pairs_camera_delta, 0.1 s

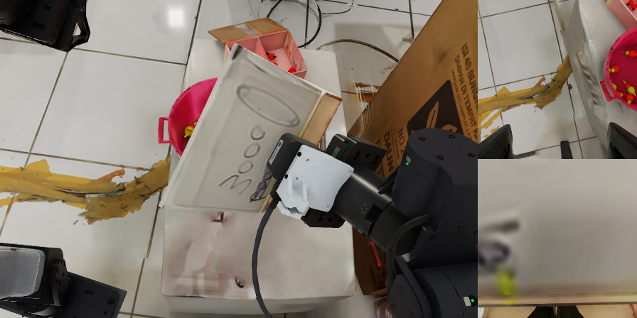R 66 -12 498, -56 -49 66, 42 -86 -28, 2. L -218 -160 496, 7 0 100, 95 31 -7, 66. Camera 1049, 10 -41 -91

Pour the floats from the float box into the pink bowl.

R: position x=+6 y=+50 z=+18 rotation rx=-6.8 ry=+17.0 rz=-17.2 grip=-2 | L: position x=+0 y=+0 z=+0 grip=-1
